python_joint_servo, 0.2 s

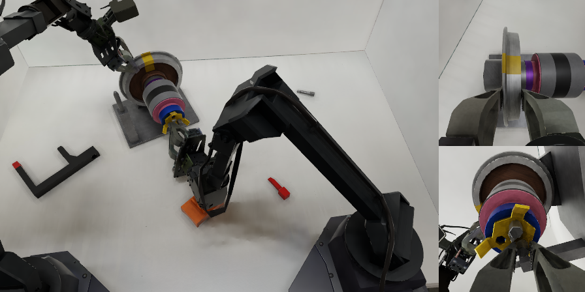R joints 57 50 31 40 -84 103, 362 46 102, 95 31 1, -10 33 -94, 11. L joints -7 31 -12 -31 61 77, 516 125 182, 14 -47 -87, -95 -30 1, 23. Camera -119 -3 715, 56 -8 -83, -15 -99 -1
right.servo_j([1.000, 0.873, 0.549, 0.691, -1.469, 1.804])
right.gripper.move(0.011)
left.servo_j([-0.124, 0.534, -0.203, -0.540, 1.070, 1.343])
left.gripper.move(0.023)

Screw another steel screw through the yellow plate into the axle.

right.servo_j([1.000, 0.873, 0.550, 0.683, -1.467, 2.230])
right.gripper.move(0.000)
left.gripper.move(0.001)
